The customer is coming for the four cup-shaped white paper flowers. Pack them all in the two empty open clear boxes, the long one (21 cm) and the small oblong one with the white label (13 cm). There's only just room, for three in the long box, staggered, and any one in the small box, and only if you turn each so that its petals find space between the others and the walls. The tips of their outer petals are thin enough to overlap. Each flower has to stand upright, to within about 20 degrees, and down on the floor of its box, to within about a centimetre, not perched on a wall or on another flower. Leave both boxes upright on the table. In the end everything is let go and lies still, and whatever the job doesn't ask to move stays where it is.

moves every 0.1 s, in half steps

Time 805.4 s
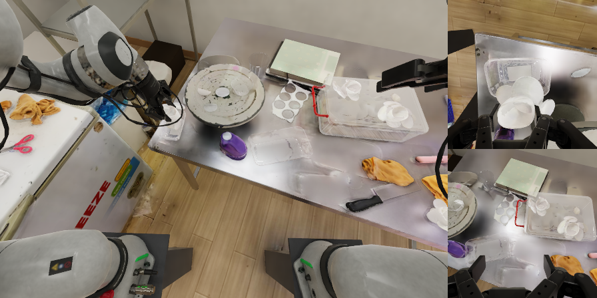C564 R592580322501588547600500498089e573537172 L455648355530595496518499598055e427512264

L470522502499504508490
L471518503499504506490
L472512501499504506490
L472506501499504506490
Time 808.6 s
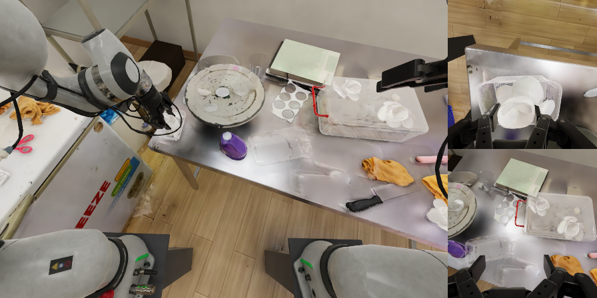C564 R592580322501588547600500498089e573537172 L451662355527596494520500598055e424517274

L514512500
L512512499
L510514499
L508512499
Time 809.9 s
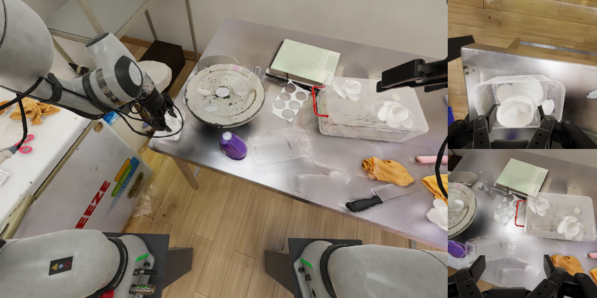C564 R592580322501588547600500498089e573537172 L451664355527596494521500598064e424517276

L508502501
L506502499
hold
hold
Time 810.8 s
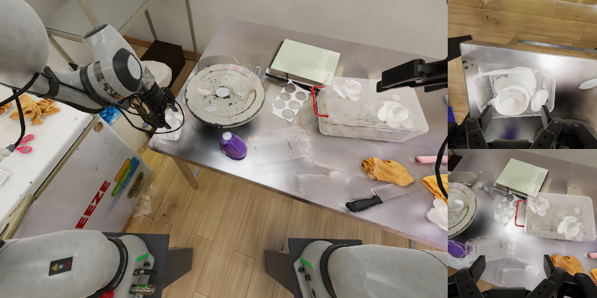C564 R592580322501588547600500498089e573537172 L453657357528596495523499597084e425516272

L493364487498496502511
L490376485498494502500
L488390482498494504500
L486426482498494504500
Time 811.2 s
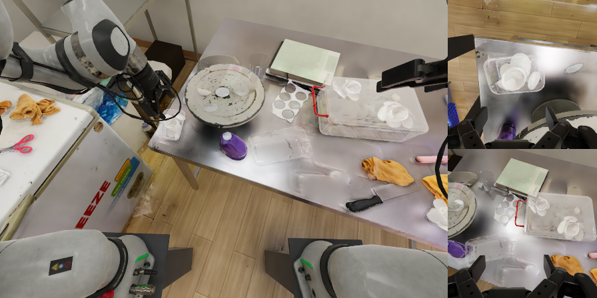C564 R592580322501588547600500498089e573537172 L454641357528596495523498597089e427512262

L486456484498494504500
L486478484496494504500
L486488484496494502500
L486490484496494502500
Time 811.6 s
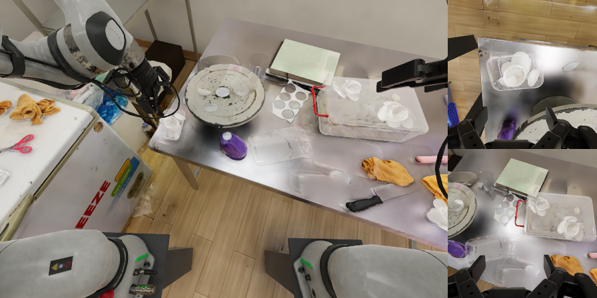C564 R592580322501588547600500498089e573537172 L454638357528596496523498597089e428511259

L488490486496494502500
L488490486496494502500
L490490485496494502500
L490490485496494502500
L490490485496494502500
L490490485496494502500
L490490485496494502500
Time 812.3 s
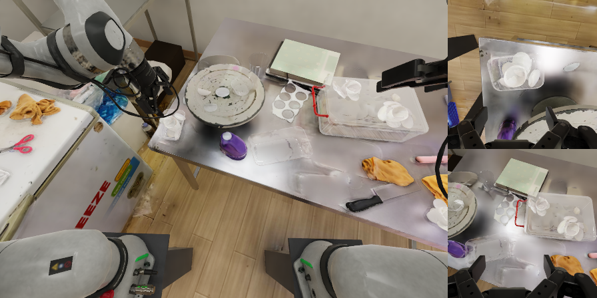C564 R592580322501588547600500498089e573537172 L454638356528596495522499597089e428511259

L489488487
L491488491
L495490493
L497494494
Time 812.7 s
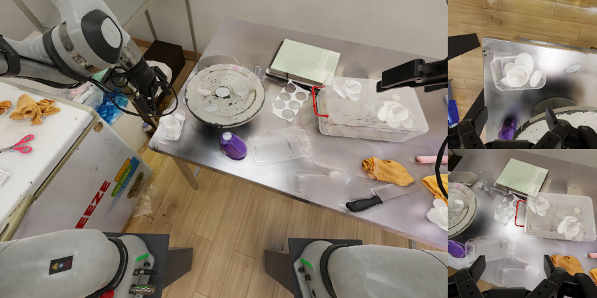C564 R592580322501588547600500498089e573537172 L453637356528596494521500598089e428511258

L497496494
L497498494
L497498494
L497498494
L497498494
L497498494
L497498494
L499498494
L498498496
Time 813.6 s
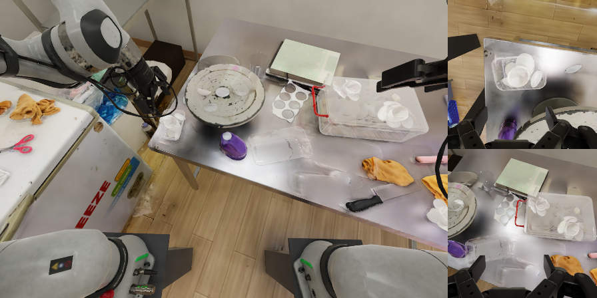C564 R592580322501588547600500498089e573537172 L452637355528596494520500598089e428511257

hold
hold
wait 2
R520518486500504502500
R541536473498508504500
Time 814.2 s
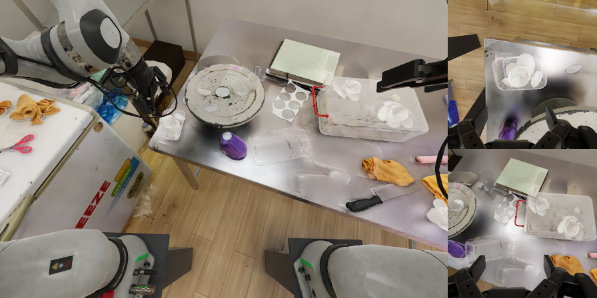C564 R593581321501589546600501497089e573537172 L452637355527596494520500598089e428510257

R539534472498508504500
R551544464497518508485
R557546458495526509485
R551542460495526507486
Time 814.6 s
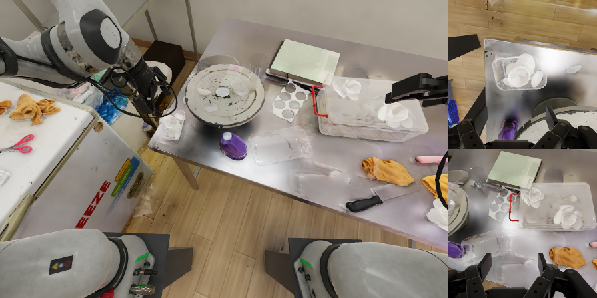C564 R600587318499590544599506488074e570537173 L452637355527596494520500598089e428510257

R554544454495532511500
R554546452492540515500
R558552448490546517500
R561556447488548519500
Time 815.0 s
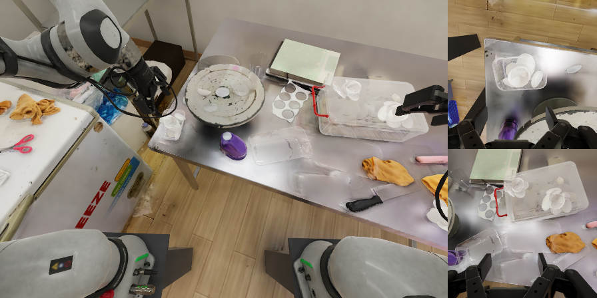C564 R608594312500592540594513470074e564537174 L452637355527596494520500598089e428510257

R563558447488550519500
R563560447486550518500
R564560449486552518500
R566562451484552516500
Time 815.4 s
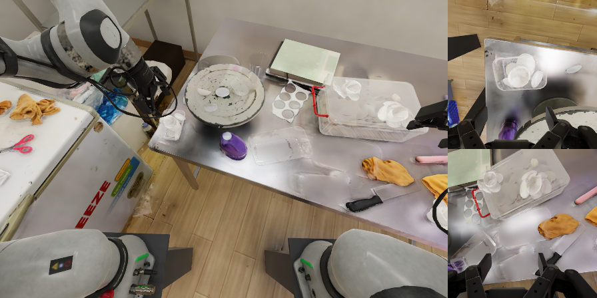C564 R617602305500593536582520447074e558536177 L452637355527596494520500598089e428510257

R568562454484552516500
R570562454484552514500
R572564456484552514500
R572564456482552514500
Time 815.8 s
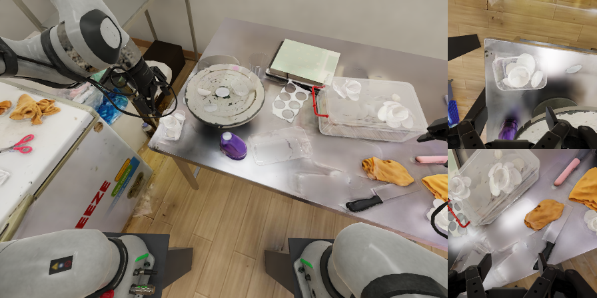C564 R626610299500595530564523426074e554530184 L452637355527596494520500598089e428510257

R572564454482552512500
R572564454482552512500
R574562454483554510500
R574562454483554510500
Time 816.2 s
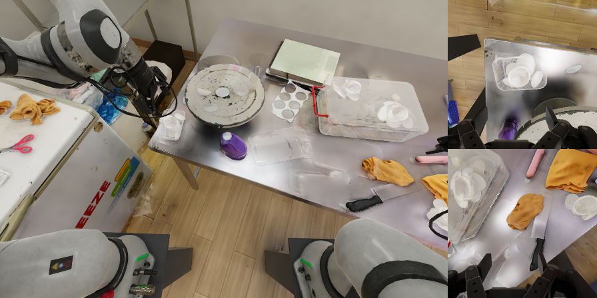C564 R635619293500597524540522411074e554523194 L452637355527596494520500598089e428510257

R574560452483552508500
R576558453481552508500
R576556453481552508500
R578556453481552508500
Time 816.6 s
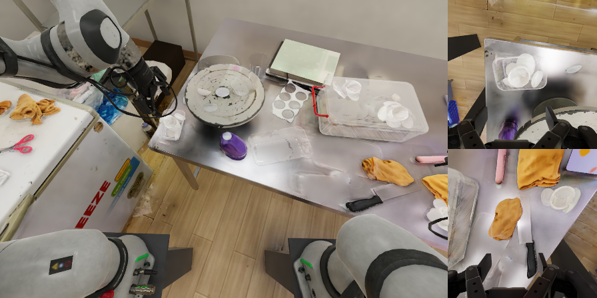C564 R644627286500598518514517403074e558517205 L452637355527596494520500598089e428510257

R578556453481554508500
R578558453481554506500
R578558453481552506500
R578558453481552506500
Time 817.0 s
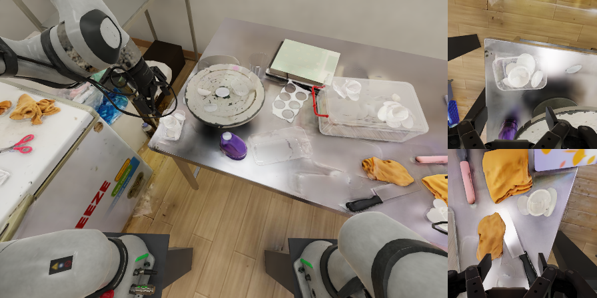C564 R654636280500599511487511402074e566511216 L452637355527596494520500598089e428510257

R578558453481552504500
R580560451479552504500
R574560454482544502500
R567556460486532502500
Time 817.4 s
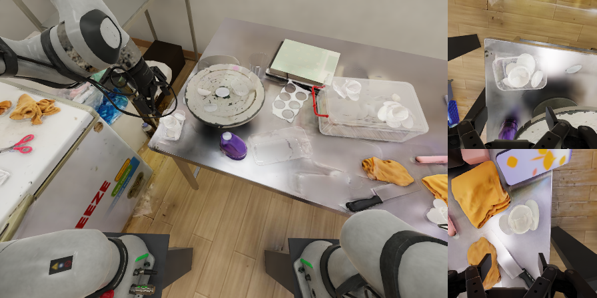C564 R663644273500600505462505407074e576509226 L452637355527596494520500598089e428510257

R556548466488524501500
R547540473490518501500
R537528480492514499500
R528522485494508499500
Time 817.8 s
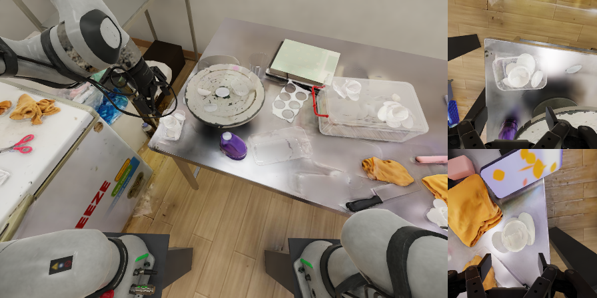C564 R669650270499600501455501411074e585509232 L452637355527596494520500598089e428510257

R524520487496506500500
R520518488
R519518490
R517520492
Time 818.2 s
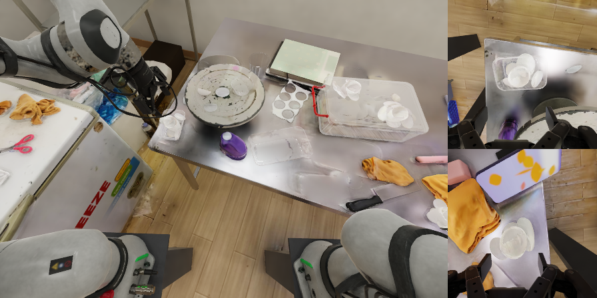C564 R671652269500600501453500412074e588509234 L452637355527596494520500598089e428510257

R517520492
R517520494
R515514496
R512510497
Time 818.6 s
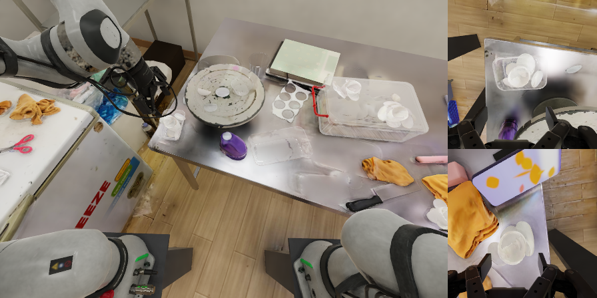C564 R672654268500600500453500412074e590509236 L452637355527596494520500598089e428510257

R510506499
R508502499
R506502501
R506502501
R506502501
R506502501
R506502501
R512510503500494500500
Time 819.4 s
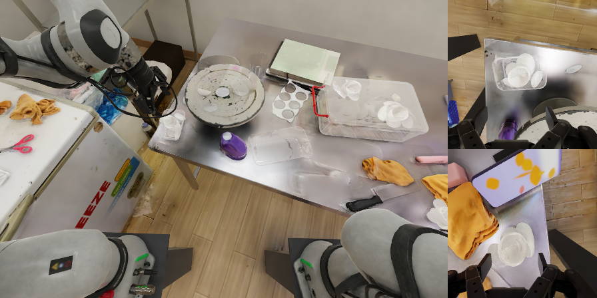C564 R673655268500600499453499412074e591509236 L452637355527596495520500598089e428510257

R515518508500488500500
R513526508500488500500
R507532507500492500500
R503534506
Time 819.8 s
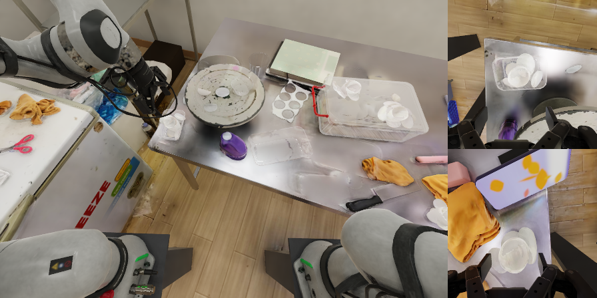C564 R674658268501600499457500410074e594510239 L452637355527596495520500598089e428510257

R499534508
R499530508
R499530510
R499524510
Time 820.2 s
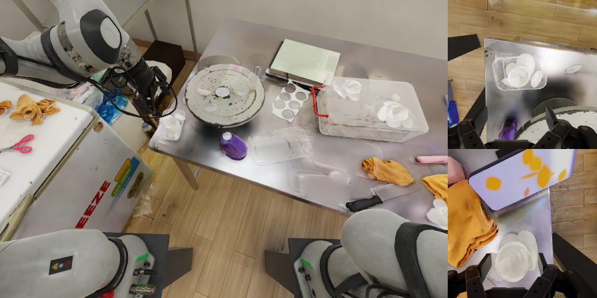C564 R674662267501600499457499410074e598511242 L452637355527596495520500598089e428510257

R499520510
R499514510
R497508510
R497504510502500502460
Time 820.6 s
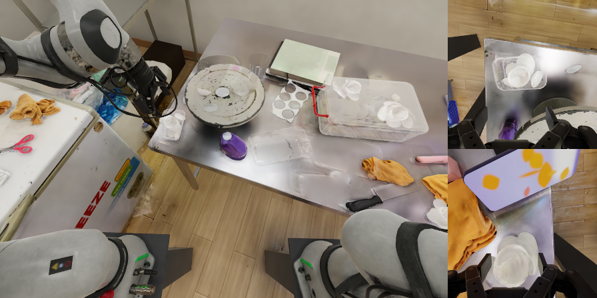C564 R675664267500600499457499410074e600512243 L452637355527596495520500598089e428510257

R497502510502500500460
R497500510502500500460
R497500510502498500460
R495502509502498500460
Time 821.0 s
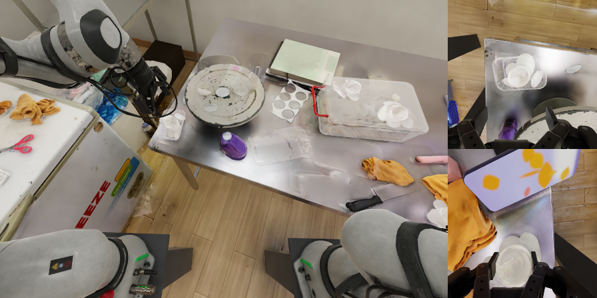C564 R675664267500600499457499410053e600512243 L452637355527596495520500598089e428510257

R495502509502498500460
R495502509502500500460
R495502509
R495500509
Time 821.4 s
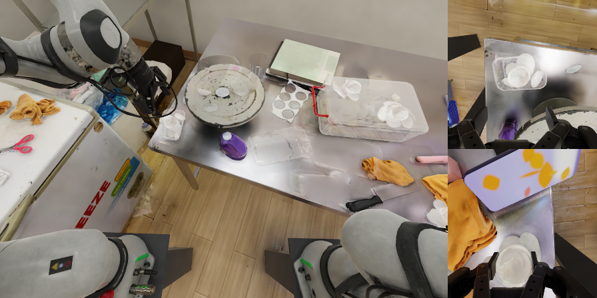C564 R675664267500600499457500410053e600512243 L452637355527596495520500598089e428510257

R495502509
R495502509
R491466509
R489432509502498502490
R473396523500484502490
R460366534500472500490
R442378546500460498490
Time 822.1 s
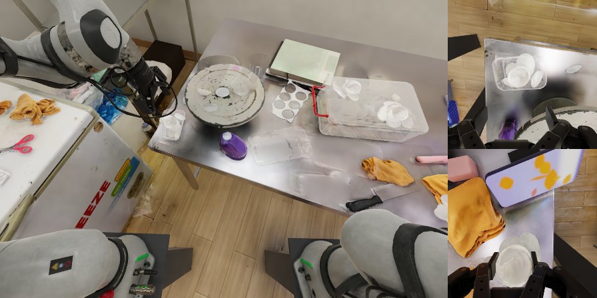C564 R674654271499600499465499406053e593510238 L452637355527596495520500598089e428510257

R427402554502454498490
R417440555500446498490
R413472552498444498490
R414490548496442498490
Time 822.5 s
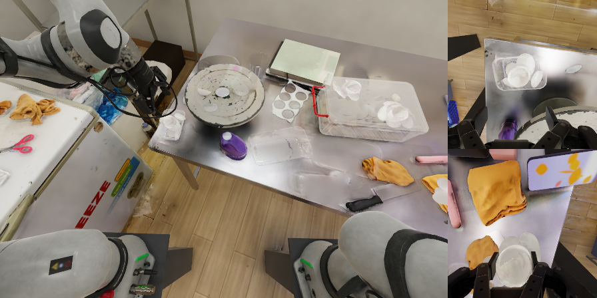C564 R665645281500600501489501401053e583508232 L452637355527596495520500598089e428510257

R416496548496442498490
R418494547496442498490
R422492547498442498490
R422488547498442498490
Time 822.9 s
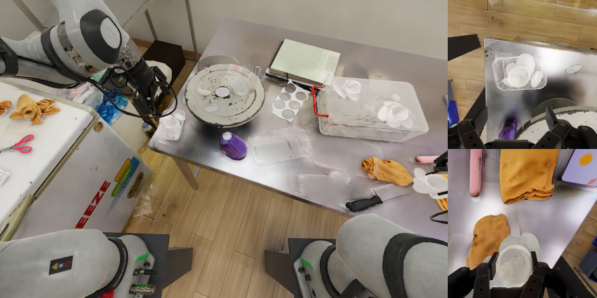C564 R655646291499600500517501402053e581508231 L452637355527596495520500598089e428510257

R422488547498442498490
R418488545498442498490
R416488543498442498490
R415488540500444498490
